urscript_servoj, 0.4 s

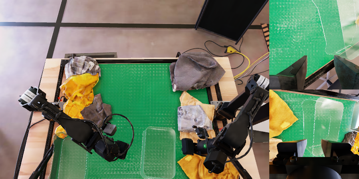R joints 52 83 69 -57 24 140, -207 -209 173, 1 51 -86, 2 86 51, 35. L joints -33 100 90 -57 -11 -99, -197 97 190, -4 -45 -89, -36 -83 43, 35. Camera -303 23 1024, 42 0 -91, -1 -100 0
servoj([0.9140, 1.4493, 1.2000, -0.9941, 0.4243, 2.4440]) # right
rq_move(143) # right
servoj([-0.5683, 1.7489, 1.5788, -0.9948, -0.1958, -1.7290]) # left
rq_move(143) # left

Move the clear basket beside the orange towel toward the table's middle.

rq_move(141) # right
servoj([-0.7105, 1.3555, 1.2295, -1.1361, -0.1724, -1.3423]) # left
rq_move(140) # left
